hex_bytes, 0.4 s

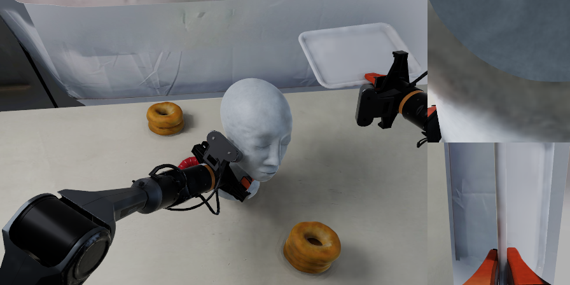R 355 492 555, -17 37 91, -7 -93 36, 8. L 57 629 422, 62 49 62, 67 9 -74, 89. Camera 727, 0 79 61, 100 0 0

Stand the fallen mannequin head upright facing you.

800800800800800800FFF75192D9FF51E9E68A785C
